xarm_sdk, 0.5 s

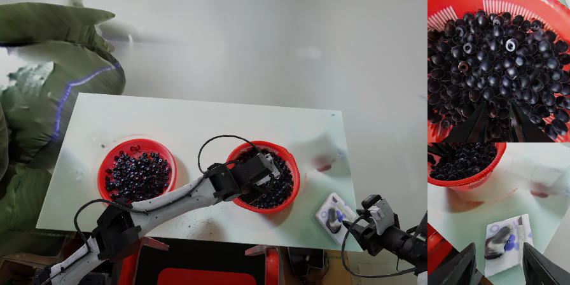R 218 -386 156, 54 44 -72, 63 -78 0, 51. L 322 -136 86, 30 -45 -84, -83 -55 0, 26. Camera 58 -12 909, 43 2 -90, 7 -100 1
right.set_servo_cartesian([218.4, -386.5, 155.6, -179.8, -44.1, 38.6])
right.set_gripper_position(438)
left.set_servo_cartesian([322.2, -136.1, 86.0, -179.8, -32.8, -56.6])
left.set_gripper_position(222)

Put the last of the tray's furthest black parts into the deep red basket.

right.set_servo_cartesian([218.4, -386.6, 155.5, -179.8, -44.0, 38.5])
right.set_gripper_position(443)
left.set_servo_cartesian([302.7, -105.4, 165.6, -179.7, -31.7, -56.7])
left.set_gripper_position(230)
